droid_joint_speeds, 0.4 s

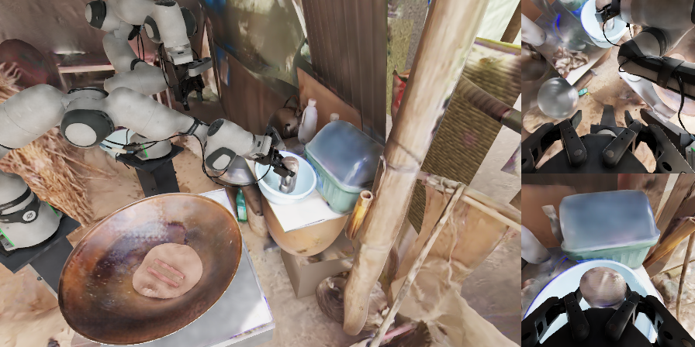R joints 42 63 1 -69 3 183 -4, 687 340 249, 57 54 -63, 67 -74 -3, 82. L joints -25 -65 22 -163 24 106 -24, 282 300 436, 14 1 -99, 7 -100 0, 89. Camera 993 -462 907, -37 68 -63, 88 48 0

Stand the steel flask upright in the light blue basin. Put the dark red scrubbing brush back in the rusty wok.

[-0.02, 0.10, 0.02, 0.07, -0.02, 0.03, -0.02, 0.53, -0.05, -0.02, 0.03, 0.00, 0.04, -0.02, -0.04, 0.00]
